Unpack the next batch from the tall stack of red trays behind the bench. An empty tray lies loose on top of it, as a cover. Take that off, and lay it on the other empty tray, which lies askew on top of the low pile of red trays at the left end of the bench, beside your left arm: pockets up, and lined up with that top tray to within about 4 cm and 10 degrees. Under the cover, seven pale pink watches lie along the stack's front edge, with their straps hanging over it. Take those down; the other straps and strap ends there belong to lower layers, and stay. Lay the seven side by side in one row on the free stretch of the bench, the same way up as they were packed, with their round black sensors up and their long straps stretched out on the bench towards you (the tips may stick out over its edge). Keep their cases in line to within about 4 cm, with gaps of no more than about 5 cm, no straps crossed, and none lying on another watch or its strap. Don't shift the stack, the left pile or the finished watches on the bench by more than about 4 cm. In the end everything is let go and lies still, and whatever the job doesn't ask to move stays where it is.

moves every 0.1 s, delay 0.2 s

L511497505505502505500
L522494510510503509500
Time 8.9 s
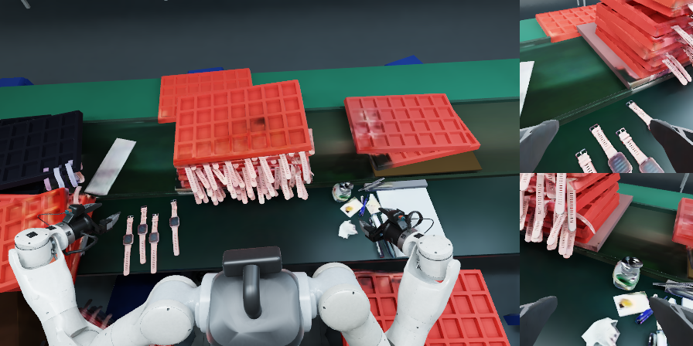C559 R587730347464558573589499545083e583734240 L364733358538559571589497455083e382716248

L537489516515506514495
L546486520519507519495
L553484521521508520493
L554484521522509520495
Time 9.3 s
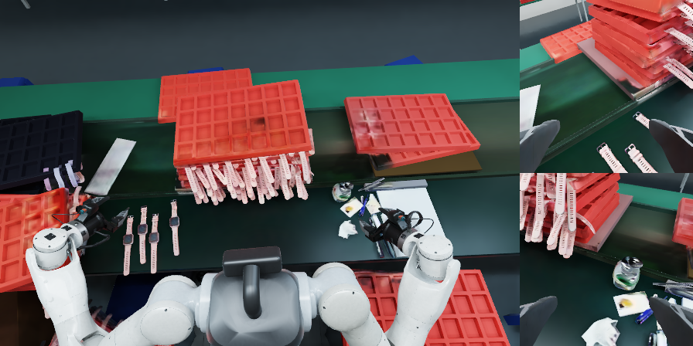C559 R587730347464558573589499545083e583734240 L373730364531553579586520453080e386721245

L555484521521508521494
L555484521521508521500
L559484520520507520494
L560486519518505519500
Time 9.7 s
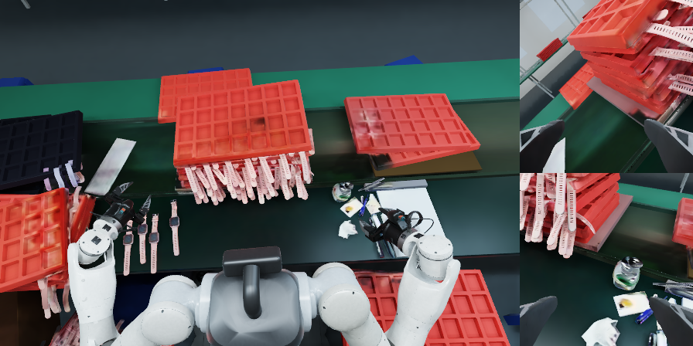C559 R587730347464558573589499545083e583734240 L394724374526536590567560457072e391728243

L564486517515503519494
L565487516512501518500
L566488513509499516495
L564489511507497515500
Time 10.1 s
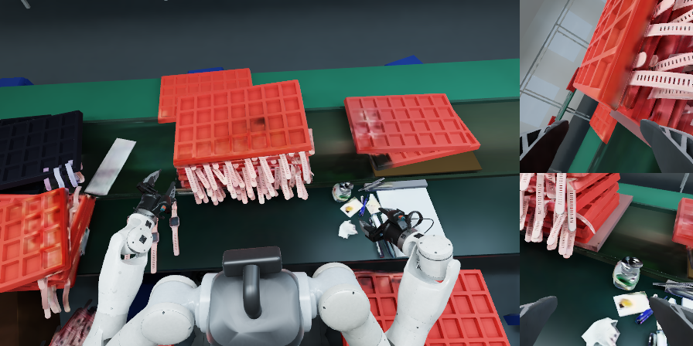C559 R587730347464558573589499545083e583734240 L417719383520521596543586472064e389727248

L565490509504494513500
L565490508502491512500e523528594
L572490507500486512495e584579594
L583487506499484509495e619580596
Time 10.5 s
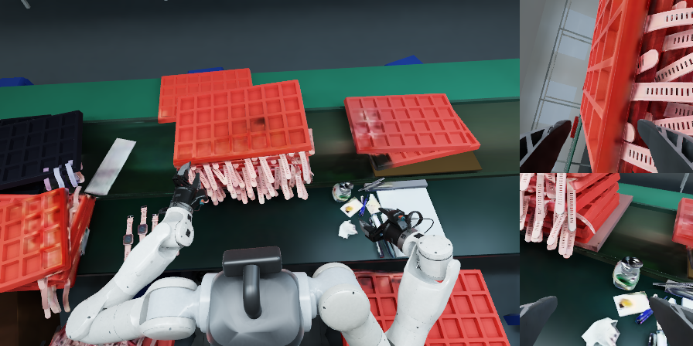C559 R587730347464558573589499545083e583734240 L439716389509518598526594480060e383725270

L590488505496477508500e660576590
L603485502494472506500e713572564
L603483498493470505500e720553546
L600483493491469504500e715530530
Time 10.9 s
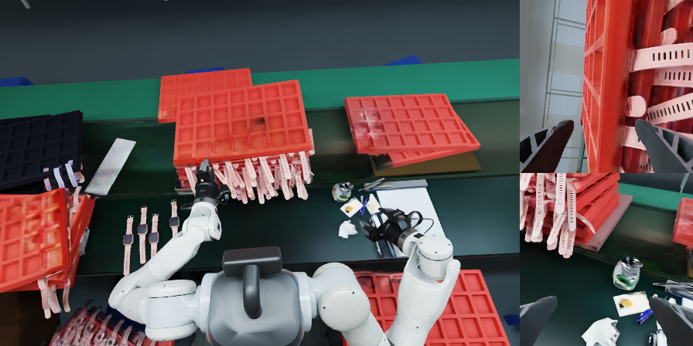C559 R587730347464558573589499545083e583734240 L453717393498519598517597482056e401742288

L584480488492474503500e678512521
L568479483493480502500e637499513
L549481483495486501500e594492507
L528487489497493500500e550492503
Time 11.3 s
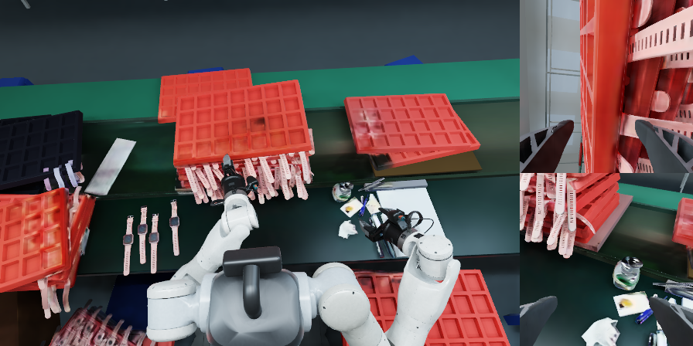C559 R587730347464558573589499545083e583734240 L470716396478522595517597481056e437754297

L510498498
L499502501
hold
hold
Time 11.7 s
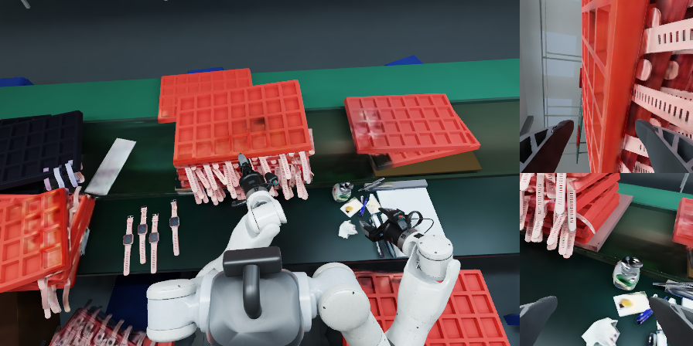C559 R587730347464558573589499545083e583734240 L480712393470525592519596480056e457753299

L497506505506499503500
L495512509512499505500
L494515514511499505500e479507490
L494511518510499504500e488504492
L493509519504499502500
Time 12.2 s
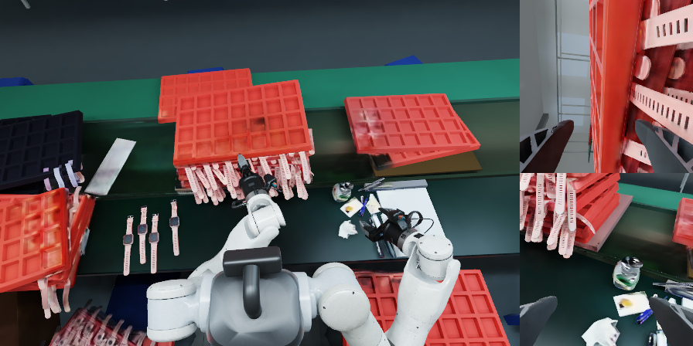C559 R587730347464558573589499545083e583734240 L479715396468513594514599491056e450754299

L492505518
L495498510501499500460e506500499
L498499503501499500460e508502493
L502502500500500499469
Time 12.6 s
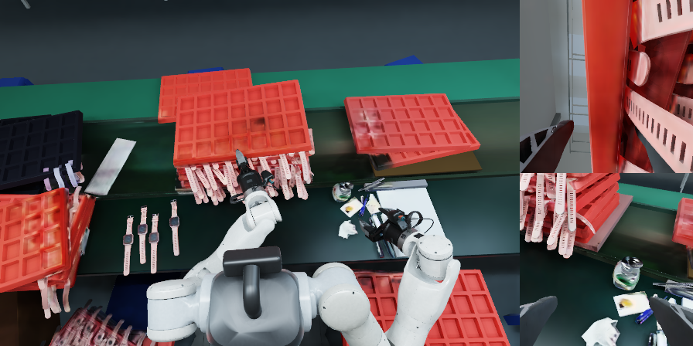C559 R587730347464558573589499545083e583734240 L476717403467507594511599497048e447754298

L500500500500500500485
L500500500500500500485
L500500500500500500485
L500486500503500501490
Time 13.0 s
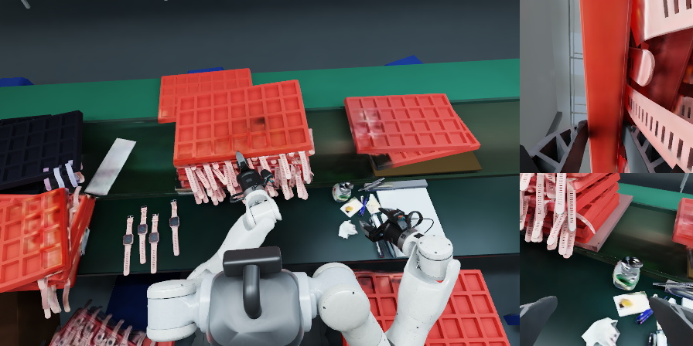C559 R587730347464558573589499545083e583734240 L476717403467507594511599497026e449755297

L500472500506500502490
L500463500507499501490e522499495
L500463500507499501490e527499492
L500480499504500500490
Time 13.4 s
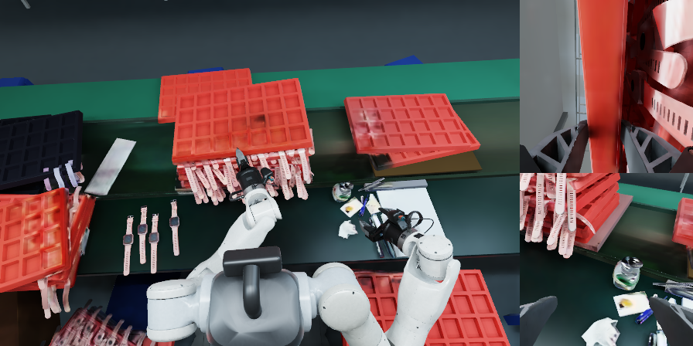C559 R587730347464558573589499545083e583734240 L476710403466501594509600502025e450754298

L498493499
L499498499
L499498500
L499497500
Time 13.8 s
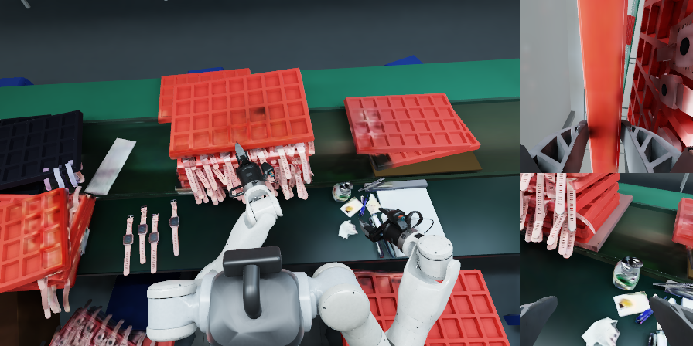C559 R587730347464558573589499545083e583734240 L476704403466498594509599506025e456754297

L499497500
L499498500
L500498500
hold
hold
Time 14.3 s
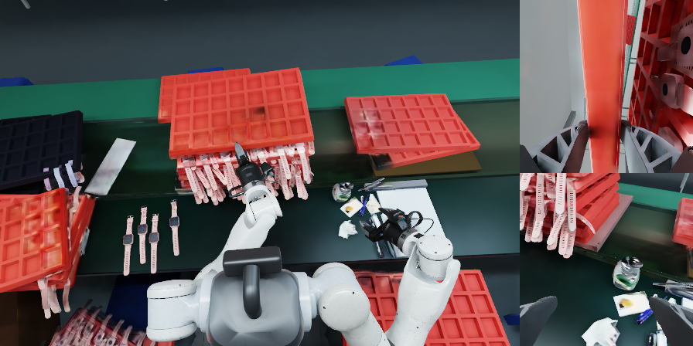C559 R587730347464558573589499545083e583734240 L476704403466497594509599506025e456754297

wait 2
R499497503501497497500 L486500498500499501490
R498493506501494494500 L472499497
R497489510502491489500e522480500 L452500496499497501490e486508484
R496486513503488486500e526474501 L441499495499496502490e483508480
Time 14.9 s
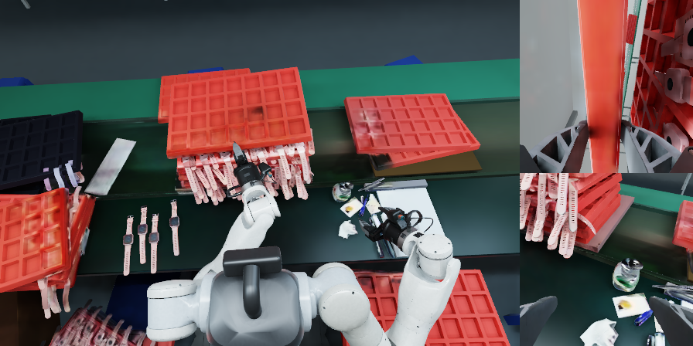C559 R587730347464558573589498546083e583734241 L474703403466496594508599507025e455754297

R495485513503485483500 L434499493499496501490
R495482515504484482500 L433498492500496502490
R494481517504484482500 L433497489500496502490
R493482517503485482500 L434498488500496502490
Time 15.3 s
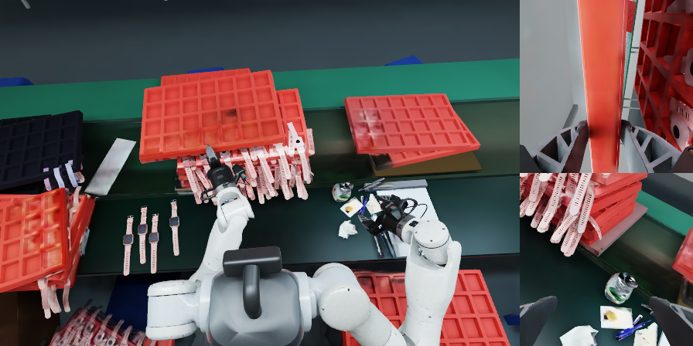C559 R585723353463562569574475562083e594724245 L448703400461497592505600505025e444757289

R491483517503484483500 L435498485500496501490
R490484517504484483500 L435500483500496502490
R490485518504484483500 L435500480500496502490
R488484518504483482500 L435502479499496502490
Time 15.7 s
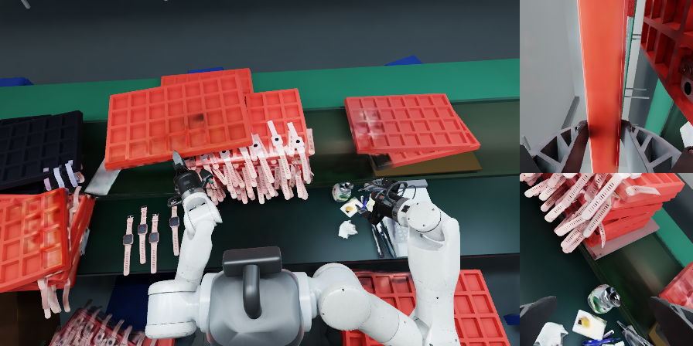C559 R581716360463567564548455575083e604715254 L420703394457497590503600505025e429757280

R486485518503483483500 L437502476499496502490
R484487518503484483500 L438503474499496501490
R483488519503484483500 L439503471500496501490
R481489519503483483500e509479532 L440504470500496501490e490489461
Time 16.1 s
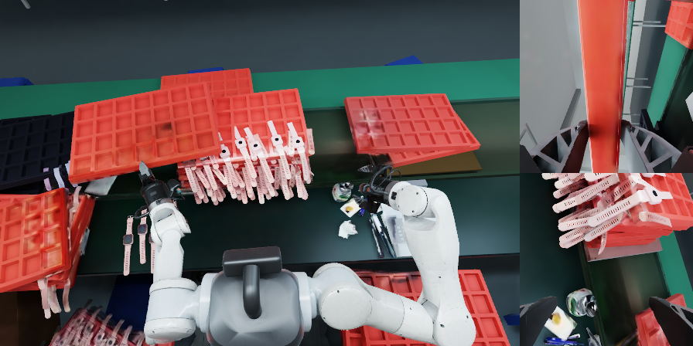C559 R575710367466572560515441580083e611705265 L394704384452497588501600504025e419755266

R480490520503482483500e507477533 L441506468499497501490e493488463
R477490520503482484500 L441507466498497502490
R475492521503483484494 L442509463499496500490
R474494521502483484494 L443510462499496500490
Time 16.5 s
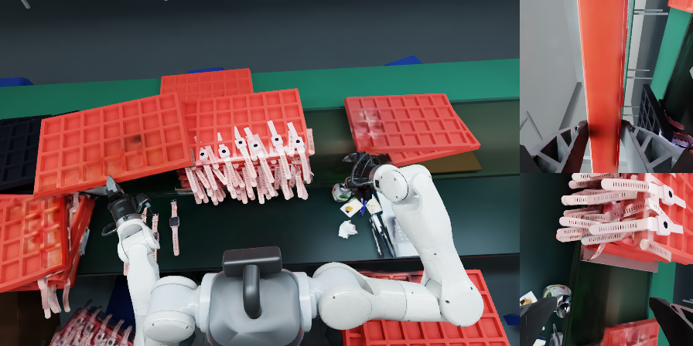C559 R566705375470577556479438575083e614695278 L370705371449496586500600504025e417751251

R471496521502482484494 L444510460499496500490
R469497521502482484500 L445511458499496499490
R465500521501482484495 L446511457499497499490e499489479
R463502522501482484500 L447511457499497500490e495488481
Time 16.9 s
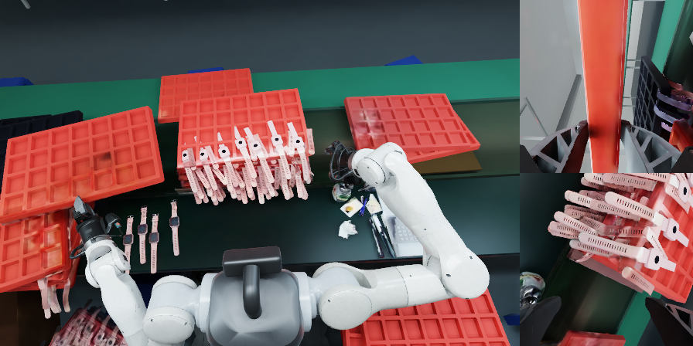C559 R554702384474581552446443562076e613680291 L347708354445497584500600503025e420748241

R460505522500482485495 L447510457499497500490
R458506522499482485500e471459537 L447510458499497499490
R458507522499483486495e466462536 L446510457499497499490
R459507522500485487500 L446510457499497499490
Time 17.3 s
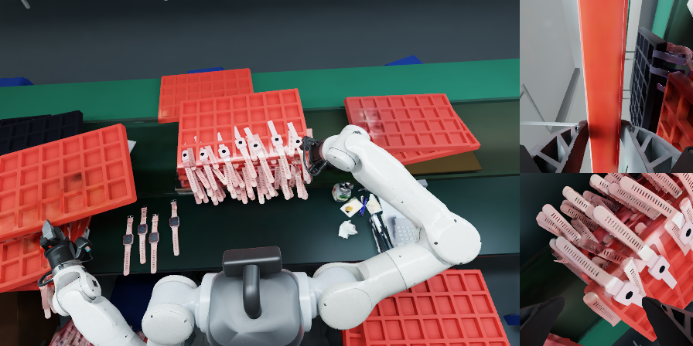C559 R540702391479585548423455545070e606667305 L329712338443498582500600503025e420745235

R458508522500485487495 L446510456499496499490
R457509521499484487500 L446510457500497499490e478478488
R456508521500484487495 L446511457500497499490e475473488
R456508522500484488500 L446513456499497499490
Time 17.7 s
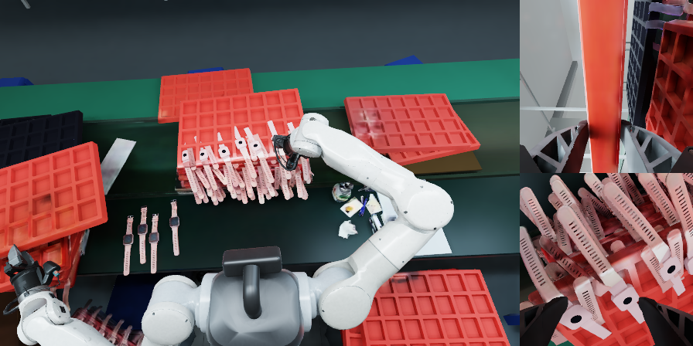C559 R519706400486589543405475520064e588653321 L305716318440499580501600502025e413739233

R456507521499484488494 L450518459499497499490
R457507522499485488500 L454522461499497499490
R458507521500486488495 L461531467e475475502
R460507520500486489500 L465535471e474474506
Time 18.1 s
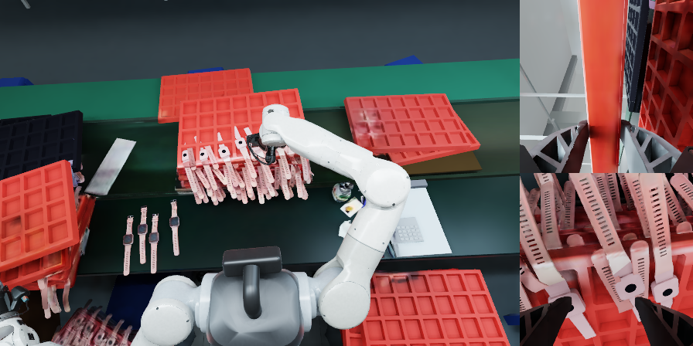C559 R500709408493591541400494496057e567649333 L286722301438499578500600501025e403730231

R467505516500489491500 L475536479
R475504513500492494500 L481530483
R488502508500496497500 L490515492
R496501503 L496504496e497494499
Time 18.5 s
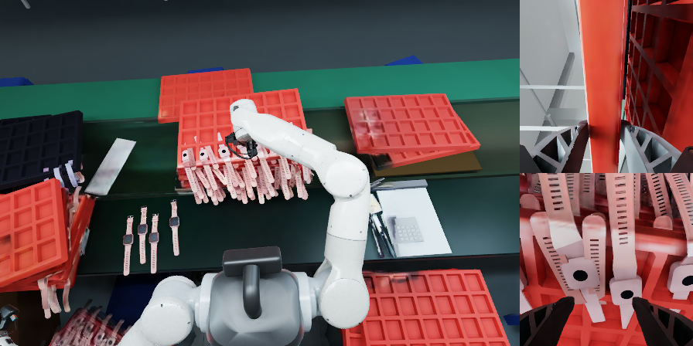C559 R486711414498592540403508479054e549651339 L275733291437500578501600501025e394723234

Le499495496
L499498501
L499498501
L499498501
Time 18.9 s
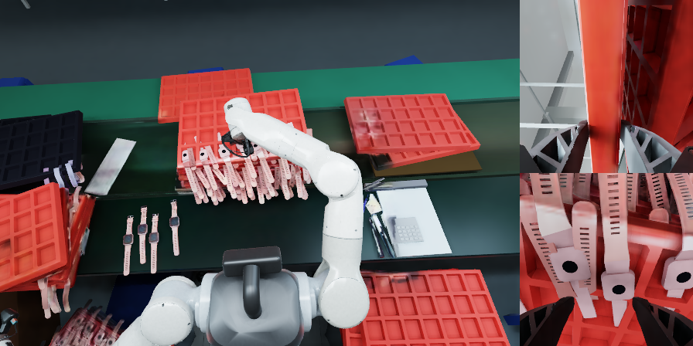C559 R483712416499592540404510475054e545652340 L272738289437501577502600501025e391721236

hold
hold
hold
hold
hold
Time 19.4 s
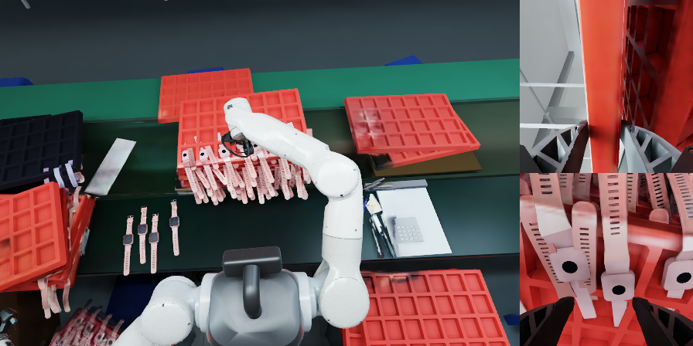C559 R483712416500592540404510475054e544652340 L272737289437500577501600501025e391721237

R495507503500497500500 L501504500
R490513506499494500500 L501508500501499500490
R490518507499494500500 L501510501
R491519509499495500500 L501511500e499498500
R495518507 L501512499e498497500
R498514506 L501512500
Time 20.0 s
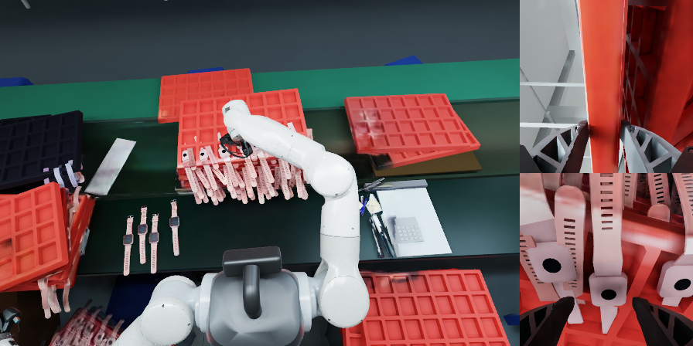C559 R479717419497592539406510468054e542656342 L273740290436499577501600502025e391722237

R500507504500500500471 L501510500
R500503501500500500471 L501509501
R501500500500500500484e498494497 L501507501500500500523
R501500500501500500492e498493497 L501505501500500500523
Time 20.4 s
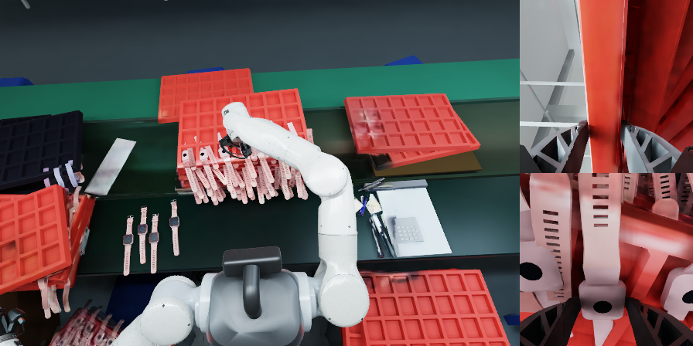C559 R478722420496592538406510466037e540659343 L273744289436500577501600501025e390722238

R501490499501500499492 L500503501500500500515
R501480496500500499492 L500503500
R500473497 L501502500
R500473497 L501503500e499495497
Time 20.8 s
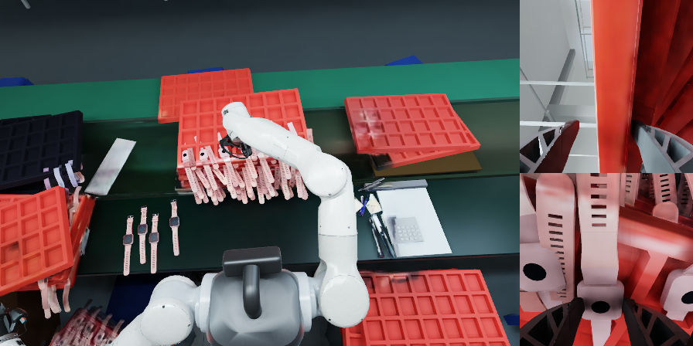C559 R478720419497592538407511466033e540657342 L273745290436499577501600502046e390722239

R499484498 L501503500e499495497
R499493500 L501504500
hold
hold
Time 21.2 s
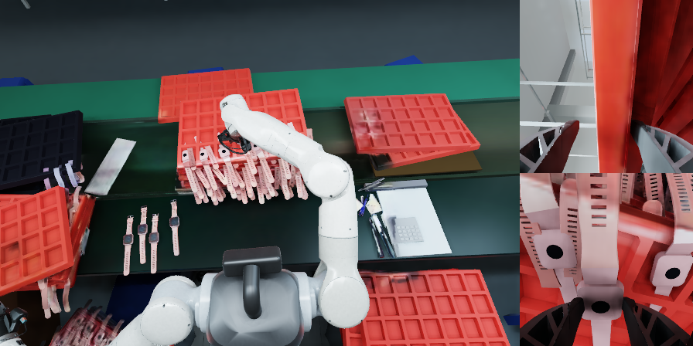C559 R478712418497592539406511466033e540653341 L273745290436499577501600502046e389721239

hold
hold
hold
hold
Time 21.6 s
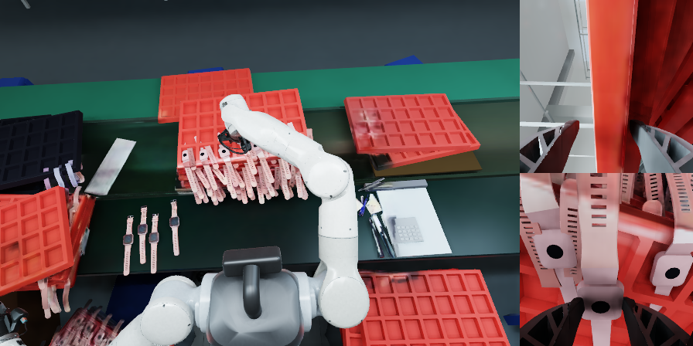C559 R478712418497592539406511466033e540653340 L273746290436500577501600502046e389721239

hold
R500500490499501501490 L511499494500497500500
R501500481 L521499488500495500500
R503499469498502500490 L532484488498495501500
R503499460497504501490 L536464494497496504500
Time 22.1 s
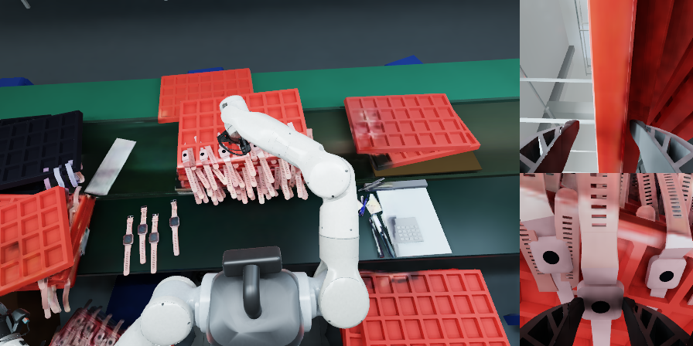C559 R478712416496592538406509467033e541651339 L276746287433500574502600502046e394722233

R503498455497504501490 L533447505496500507500
R503498452497503500490 L527439513494502508500
R502498451497503500490 L531444524490505508500e512468476
R502498450497503501490 L538455532487507507500e510467479
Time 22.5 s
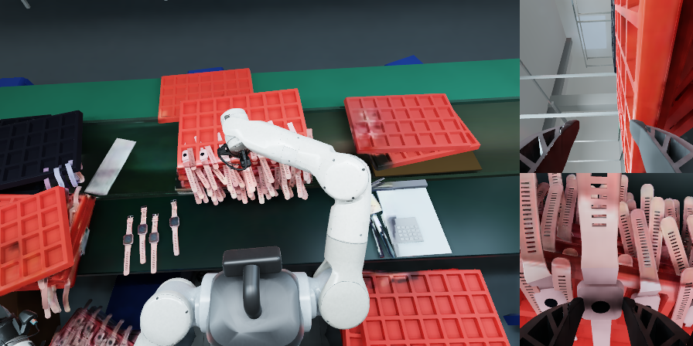C559 R480712399497594534404507473033e548645335 L288731285429500570496600495046e409719218

R503498451497503501490 L544469543486510507500
R503498451497503501490 L546478547485511507500
R502501451497504501490 L545488548484511505500
R502503451497504501490 L545491549485512505500e496498502
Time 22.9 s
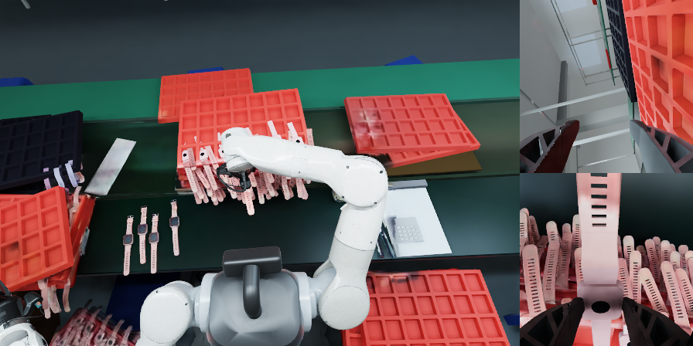C559 R481711378497596529402504478033e555639329 L303715299436508577485596477046e412708211

R503510453497503501490e506487482 L546493551485512505500e491506507
R503515455497503501490e504488484 L545491551486512505500
R505525461497504500490 L546492552485513505500
R504533465498504500490 L545494550484512505500e474500518
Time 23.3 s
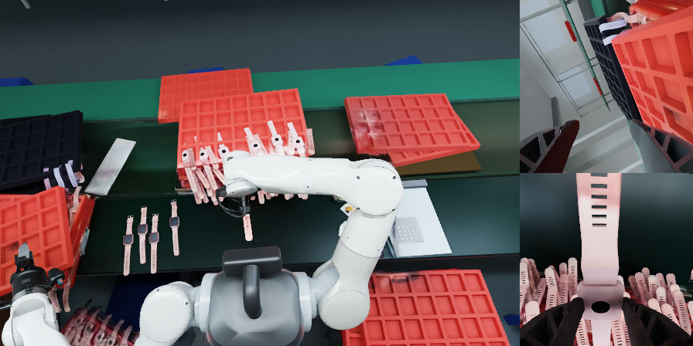C559 R482714360497597525401501484033e558634323 L318713317446522582476589461046e411705211

R504541474498503500490 L546495549484512505500e472521529
R504547482498502500490 L547492549486512505500
R504550491 L547493547486513506500
R504551495499501499490 L549495546486514506500e465497542
